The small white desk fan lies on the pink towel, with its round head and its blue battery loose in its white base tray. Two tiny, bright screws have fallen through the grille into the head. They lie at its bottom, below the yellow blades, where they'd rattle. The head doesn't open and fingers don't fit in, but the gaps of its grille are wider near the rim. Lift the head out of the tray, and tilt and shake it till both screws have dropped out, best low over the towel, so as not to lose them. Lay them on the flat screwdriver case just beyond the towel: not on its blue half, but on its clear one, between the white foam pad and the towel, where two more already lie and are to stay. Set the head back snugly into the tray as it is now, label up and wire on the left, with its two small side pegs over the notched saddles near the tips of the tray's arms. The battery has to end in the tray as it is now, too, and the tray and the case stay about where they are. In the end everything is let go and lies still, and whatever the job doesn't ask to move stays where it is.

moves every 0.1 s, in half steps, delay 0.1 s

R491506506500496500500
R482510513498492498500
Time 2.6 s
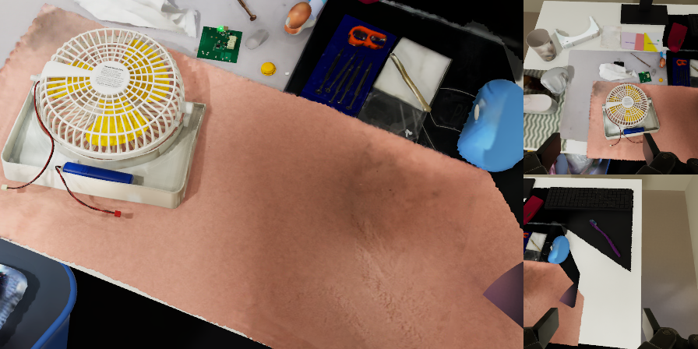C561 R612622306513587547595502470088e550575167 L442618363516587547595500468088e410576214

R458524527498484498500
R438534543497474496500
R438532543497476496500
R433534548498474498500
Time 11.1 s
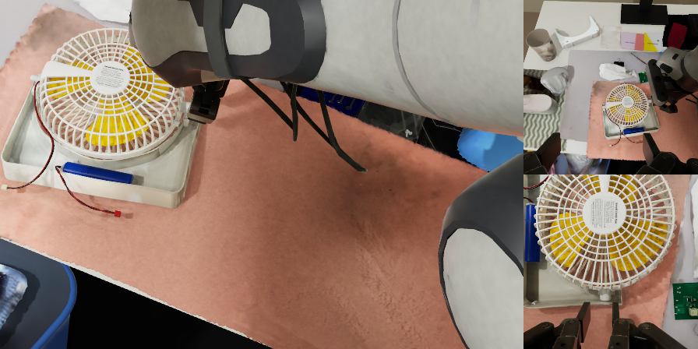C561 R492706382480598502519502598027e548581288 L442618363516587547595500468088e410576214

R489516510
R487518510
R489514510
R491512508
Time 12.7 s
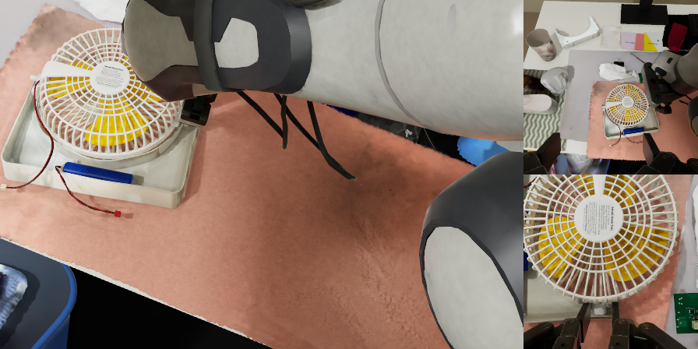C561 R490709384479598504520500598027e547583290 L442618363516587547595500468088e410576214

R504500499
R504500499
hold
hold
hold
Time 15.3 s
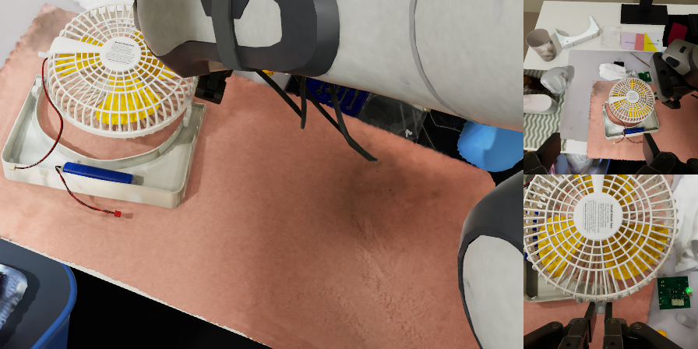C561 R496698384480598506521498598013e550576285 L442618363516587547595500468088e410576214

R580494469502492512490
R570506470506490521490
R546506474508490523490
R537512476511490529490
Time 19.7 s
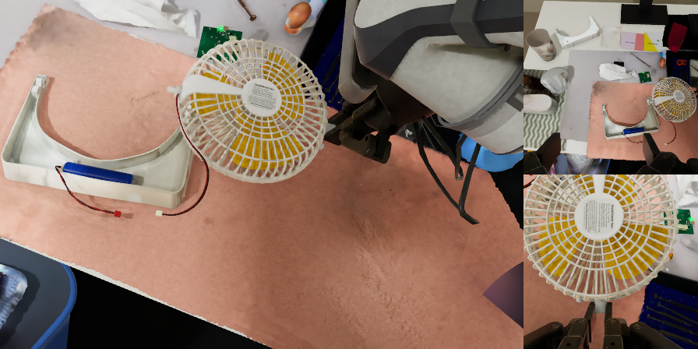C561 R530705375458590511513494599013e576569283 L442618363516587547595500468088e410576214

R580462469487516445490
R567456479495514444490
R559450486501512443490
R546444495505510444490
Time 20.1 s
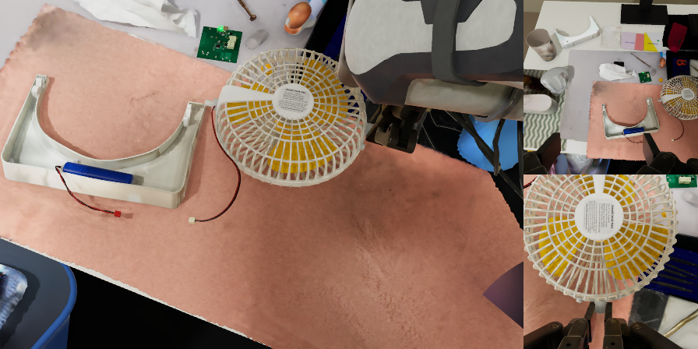C561 R541700372484599506519497598013e568563276 L442618363516587547595500468088e410576214

R540438497509508444490
R529432501513506445490
R519428505518504446490
R505432505514502451490
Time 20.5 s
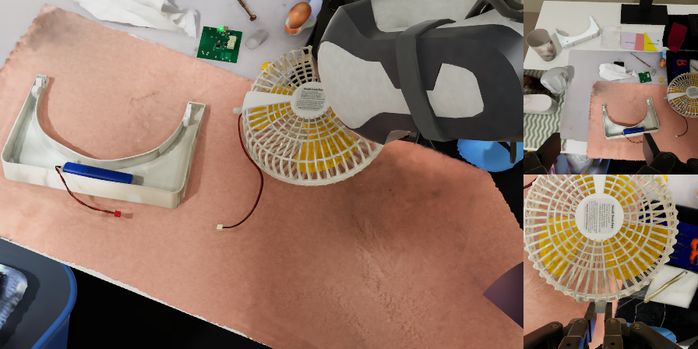C561 R546692371512599508521489597013e561560270 L442618363516587547595500468088e410576214

R495436505509502454490
R495456507501502467490
R496474513494504479490
R505498519494502499490
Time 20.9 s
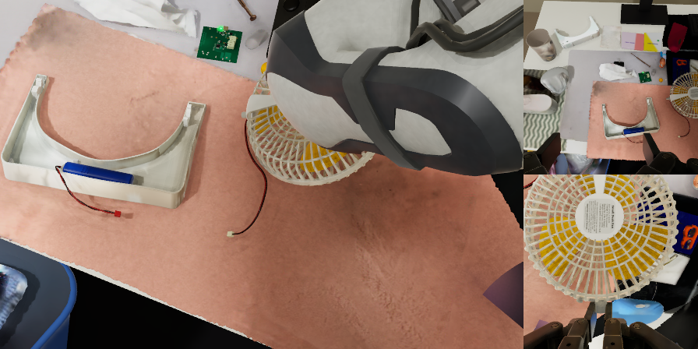C561 R544683368532595507519486597013e557559267 L442618363516587547595500468088e410576214

R508520525494502515490
R500540526497500531490
R495546529501498542490
R465548536504496548490
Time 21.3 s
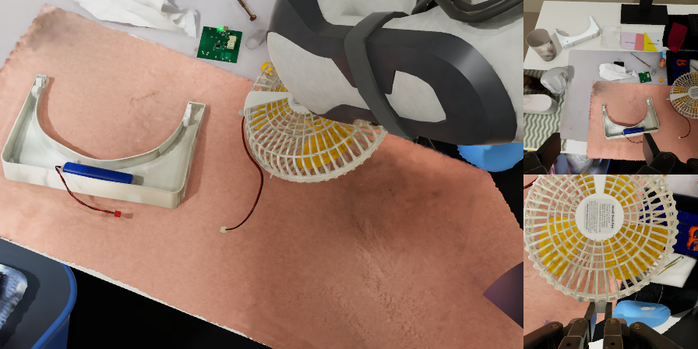C561 R544685370520598503523493597013e558560269 L442618363516587547595500468088e410576214

R441546536504496550490
R421540535505494544490
R407534538506494537490
R401530541506494534490
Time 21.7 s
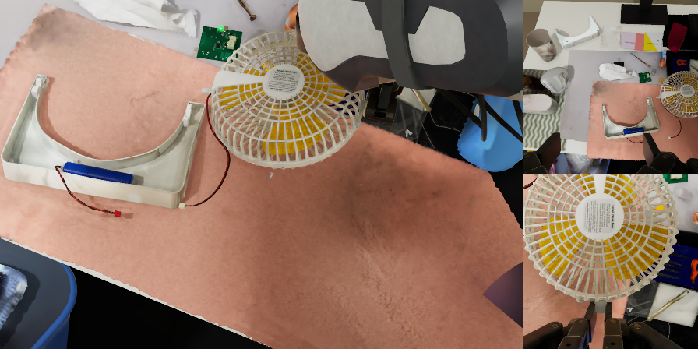C561 R534690373494600503523499597013e561562273 L442618363516587547595500468088e410576214

R427522538506496521490
R432520542505496517490
R428520544507498515490
R414520546507498517490
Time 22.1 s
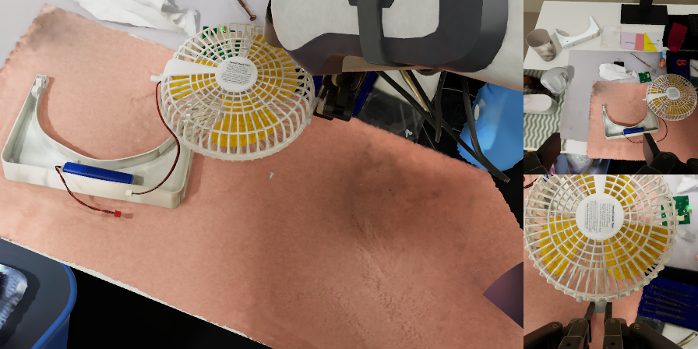C561 R524692375484599503521501598013e561564276 L442618363516587547595500468088e410576214

R430518540506498513490
R428520540506498509490
R424518541505498505490
R415518540505500505490
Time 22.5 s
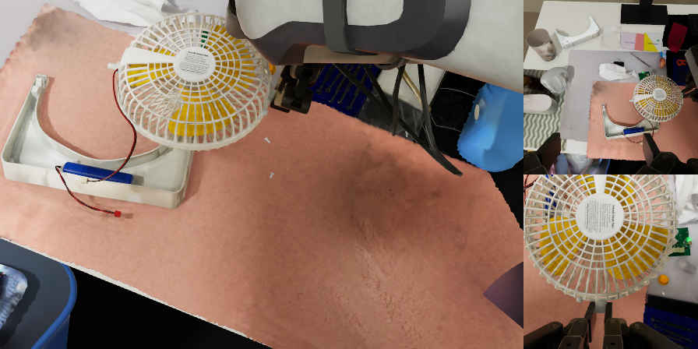C561 R512693378478597503519501598013e559568280 L442618363516587547595500468088e410576214

R425518537
R430518532
R440518530
R446516527
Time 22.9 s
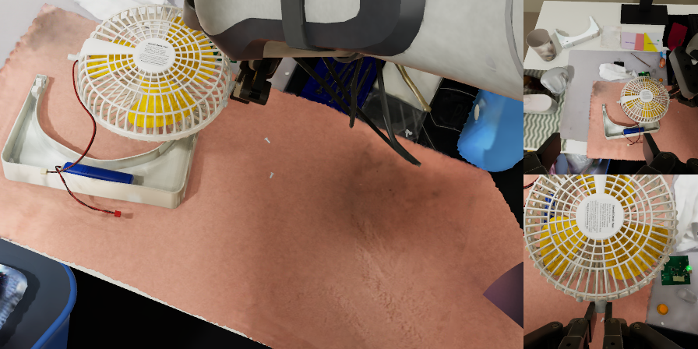C561 R501694381476597504519501598013e556571283 L442618363516587547595500468088e410576214

R454514526
R461514523
R471514521
R477514518
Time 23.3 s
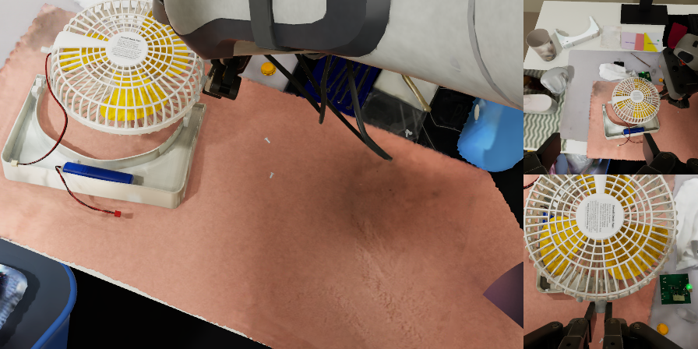C561 R495695382475597504519501598013e554574285 L442618363516587547595500468088e410576214

R479514518
R479514518
R479514518
R485514517
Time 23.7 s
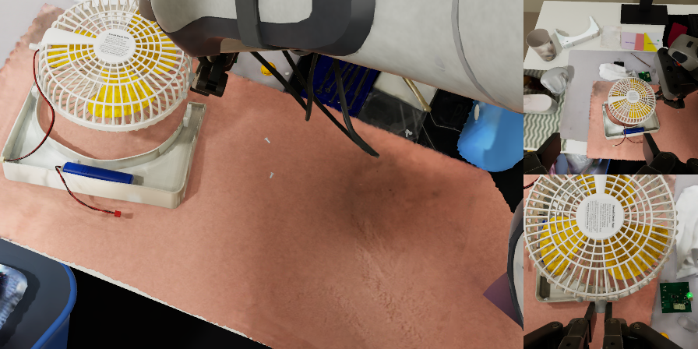C561 R492695383474597504519501598013e553575285 L442618363516587547595500468088e410576214

R490514516501502494490
R496514515501502494490
R498514514503502493490
R500514512503502493490
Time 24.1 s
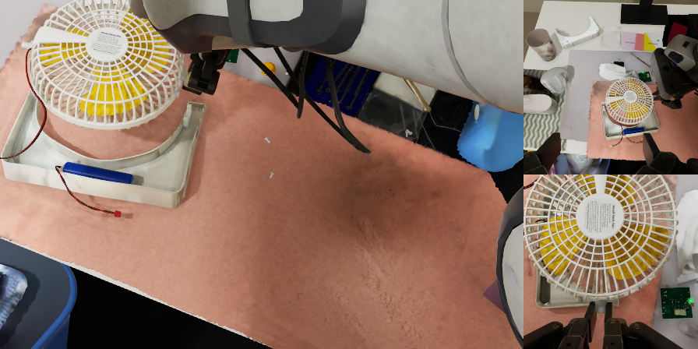C561 R491695383474596503519502598013e552576286 L442618363516587547595500468088e410576214

R500514512503502493490
R500514512503502495490
R500510510
R501506508
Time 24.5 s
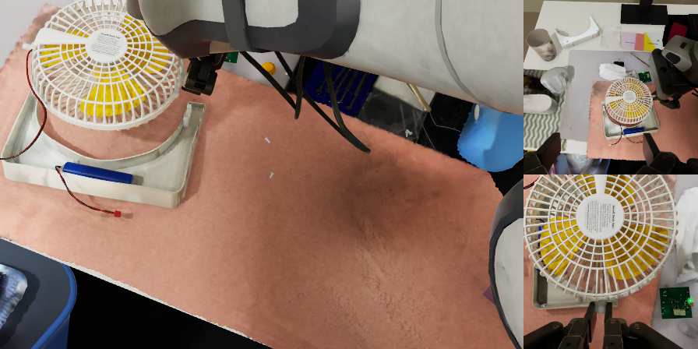C561 R490696384476597504520501598013e552577286 L442618363516587547595500468088e410576214

R503502506
R501498504
hold
hold
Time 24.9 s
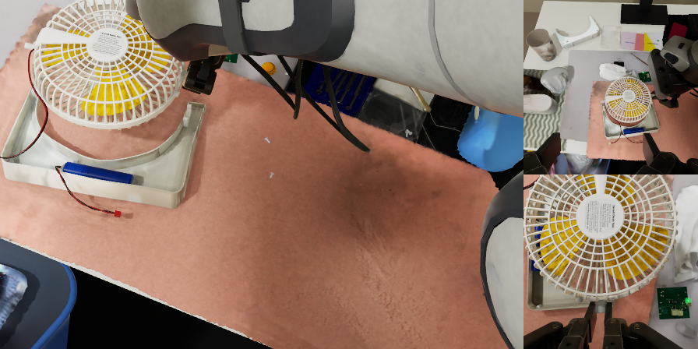C561 R491697385476597505520500598013e551577287 L442618363516587547595500468088e410576214

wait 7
R502506498
R502512498
R502526498
R502542498500498498490
R500552498
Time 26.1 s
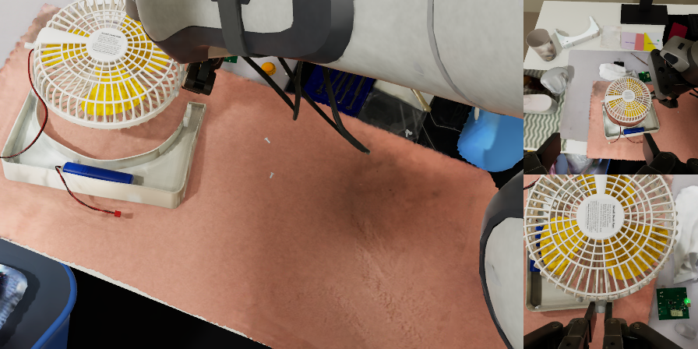C561 R491698385476597505520500598013e551578287 L442618363516587547595500468088e410576214

R500554500
R498548502
R498534502
R499526504
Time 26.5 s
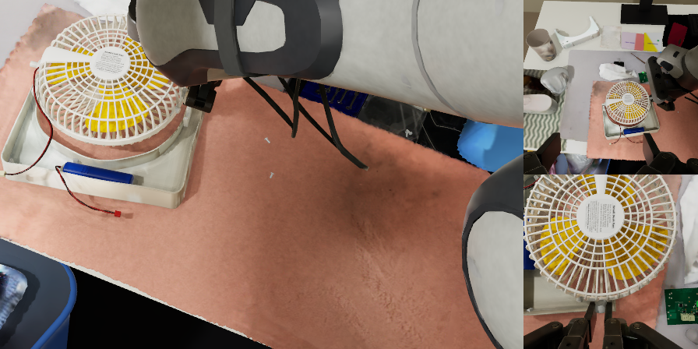C561 R491705384477597505520500598013e550581289 L442618363516587547595500468088e410576214

R499520504
R499518506
R499518506
R499518504
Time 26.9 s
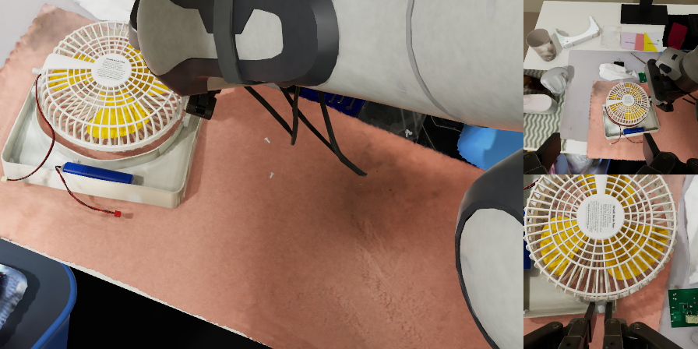C561 R491707384477597505520500598013e550582290 L442618363516587547595500468088e410576214

R497514507
R497510507
R497508505
R497506505
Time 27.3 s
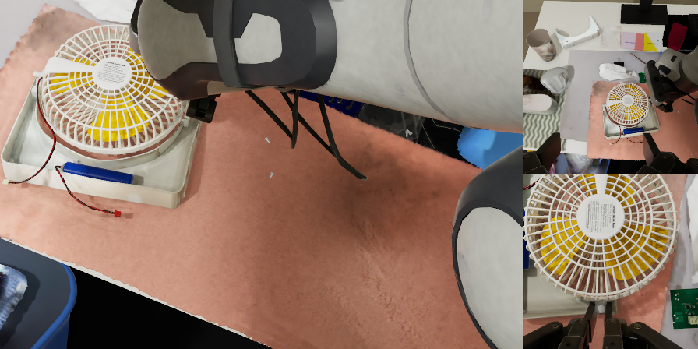C561 R491708384477597505520500598013e550582290 L442618363516587547595500468088e410576214

R496506503
R498506500
R498506498
R498506498
R499504496
R499504496
R499504496
R499504496
R499504496
R501504496
R501504496
R501504496
R501504496
R501504496
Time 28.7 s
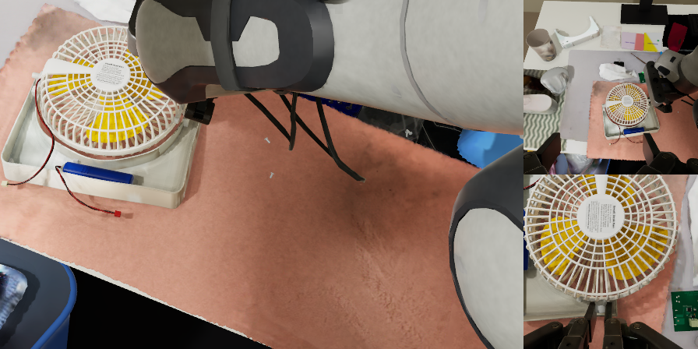C561 R490709384477597505520499598013e550583290 L442618363516587547595500468088e410576214

R501504496
R501502496
R499502496
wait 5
R500500498500498500514
